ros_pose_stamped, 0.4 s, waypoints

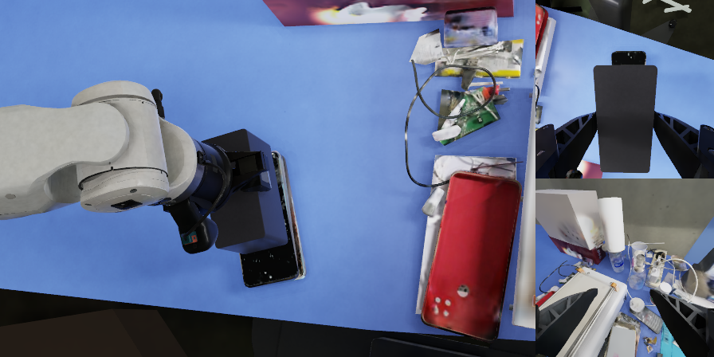R 348 -395 203, 73 34 -59, 41 -91 -2, 82. L 272 146 110, 1 0 -100, -30 95 0, 64. Camera 158 -190 856, 16 37 -92, 11 -93 -35
right_pose: {position: {x: 0.3482, y: -0.3952, z: 0.2032}, orientation: {x: -0.872, y: -0.180, z: -0.442, w: 0.105}}
right_gripper: {position: 0.0824}
left_pose: {position: {x: 0.2716, y: 0.1455, z: 0.1103}, orientation: {x: -0.153, y: 0.988, z: 0.000, w: 0.005}}
left_gripper: {position: 0.0640}

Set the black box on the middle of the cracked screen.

left_pose: {position: {x: 0.2479, y: 0.1446, z: 0.0936}, orientation: {x: -0.151, y: 0.989, z: 0.001, w: 0.003}}
left_gripper: {position: 0.0516}
